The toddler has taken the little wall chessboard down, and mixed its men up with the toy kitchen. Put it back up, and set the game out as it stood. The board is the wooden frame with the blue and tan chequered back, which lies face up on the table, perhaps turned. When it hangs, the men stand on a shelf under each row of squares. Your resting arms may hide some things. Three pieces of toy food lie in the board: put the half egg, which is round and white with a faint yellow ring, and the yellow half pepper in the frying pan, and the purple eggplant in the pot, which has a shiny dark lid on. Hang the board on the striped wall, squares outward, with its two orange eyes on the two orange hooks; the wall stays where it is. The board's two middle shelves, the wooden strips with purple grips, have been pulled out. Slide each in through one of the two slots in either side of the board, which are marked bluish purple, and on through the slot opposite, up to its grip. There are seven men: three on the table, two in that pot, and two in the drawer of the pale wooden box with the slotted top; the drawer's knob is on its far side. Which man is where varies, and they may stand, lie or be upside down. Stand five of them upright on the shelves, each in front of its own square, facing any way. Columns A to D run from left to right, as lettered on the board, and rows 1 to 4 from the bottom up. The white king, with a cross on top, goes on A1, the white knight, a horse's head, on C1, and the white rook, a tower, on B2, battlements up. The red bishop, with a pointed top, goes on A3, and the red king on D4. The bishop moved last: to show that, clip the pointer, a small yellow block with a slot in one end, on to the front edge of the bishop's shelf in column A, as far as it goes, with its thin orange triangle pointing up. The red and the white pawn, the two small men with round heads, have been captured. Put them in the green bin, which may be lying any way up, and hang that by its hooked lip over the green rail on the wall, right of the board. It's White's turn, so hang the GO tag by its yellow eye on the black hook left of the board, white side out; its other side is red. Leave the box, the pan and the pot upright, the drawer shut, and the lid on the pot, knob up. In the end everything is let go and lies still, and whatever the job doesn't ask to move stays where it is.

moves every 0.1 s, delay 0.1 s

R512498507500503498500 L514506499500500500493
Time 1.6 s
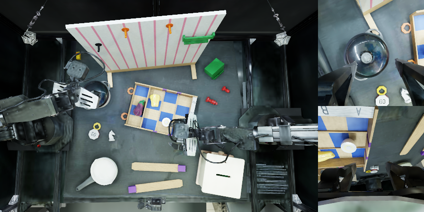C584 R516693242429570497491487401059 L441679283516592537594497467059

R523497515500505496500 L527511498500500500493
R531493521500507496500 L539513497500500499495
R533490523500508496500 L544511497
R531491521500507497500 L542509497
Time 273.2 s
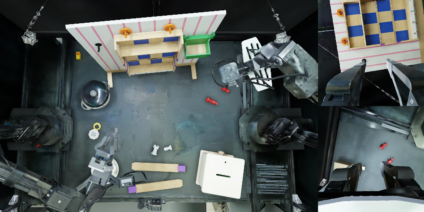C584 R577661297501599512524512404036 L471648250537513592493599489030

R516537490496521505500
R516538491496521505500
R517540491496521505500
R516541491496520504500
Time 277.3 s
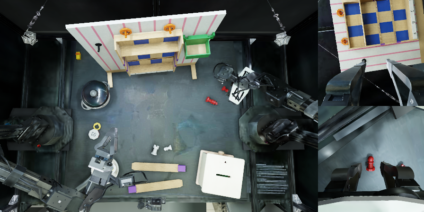C584 R584709291489599507450501413036 L471648250537513592493599489030

R499516496
R499517496
R499513496
R499512495
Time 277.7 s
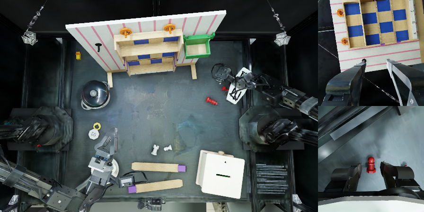C584 R583713291489599507450501414036 L471648250537513592493599489030

R500513494
R500514495
R499513495
R499512495
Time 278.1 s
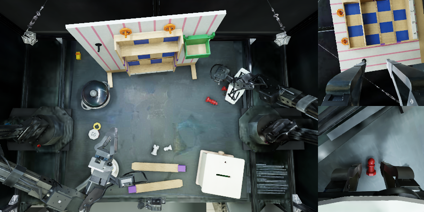C584 R583715291489599507449501414036 L471648250537513592493599489030

R500510494
R501507494
R501506494
R501506494
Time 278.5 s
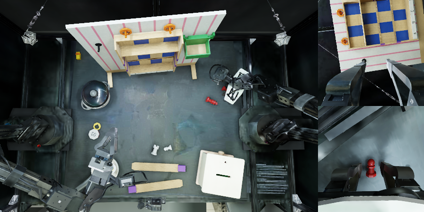C584 R583717291489599507449501414036 L471648250537513592493599489030

R501505495
R501505494
R501505494
R501505494
R501505494
R501505494
R501504496
R501504496
R501504496
R501503496
R500503497
R501503497
R500503497
R500503497
R501503497
R500503497
R500503497
R501503497
R501503497
R501503496
R501504495
R500504495499500499464
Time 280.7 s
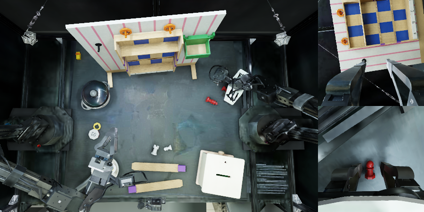C584 R583717290490599506449500414036 L471648250537513592493599489030

R500503496499500499464
R501503496499499499478
R501503497499500500487
R501503497499500500487
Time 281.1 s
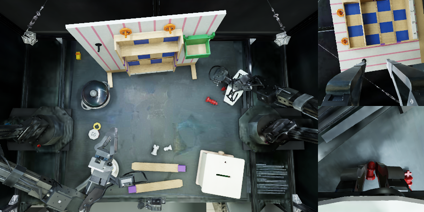C584 R583717290490599507449500414014 L471648250537513592493599489030

R501503497499500499487
R502503496
R502503497
R501503496
R501503496
R501503497
R501503496
R501503496
R501503496
R501503497
R501503496
R501503496
R501503496
R502503497
R501503497
R501503498
R501489497
R501475497
R497459497501500501490
